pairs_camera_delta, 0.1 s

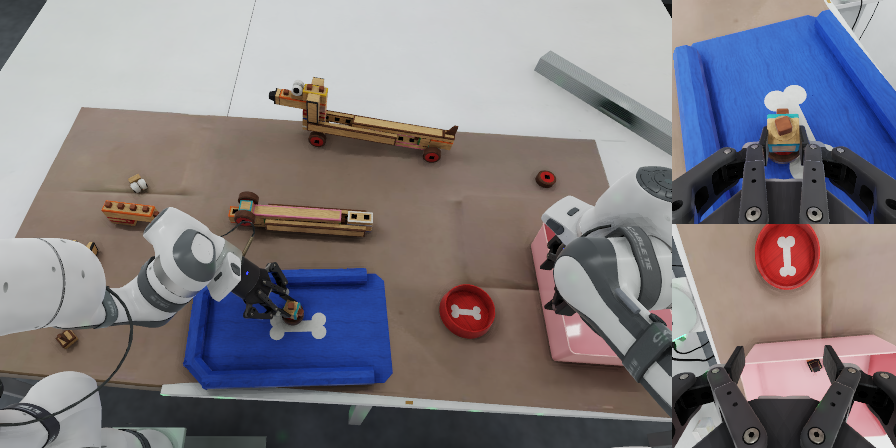R 411 124 827, -2 51 86, 16 -85 51, 81. L -109 188 962, 66 57 49, -33 81 -49, 32. Camera 975, 2 -51 -86

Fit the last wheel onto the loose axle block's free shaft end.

R: position x=-13 y=+1 z=+1 rotation rx=+0.4 ry=-0.5 rz=+0.8 grip=-25 | L: position x=+0 y=-6 z=-10 rotation rx=+0.1 ry=+0.0 rz=+0.1 grip=-32
